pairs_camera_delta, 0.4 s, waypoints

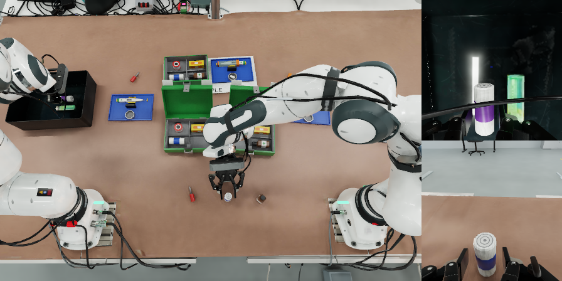R 68 218 983, 9 98 18, -100 9 -2, 50. L -675 -195 1147, 1 34 94, 5 94 -34, 39. Camera 1034, -1 -35 -94

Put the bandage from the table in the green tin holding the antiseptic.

R: position x=+0 y=+0 z=+0 rotation rx=-0.4 ry=+0.1 rz=-0.2 grip=+1 | L: position x=+0 y=+0 z=+0 grip=+1
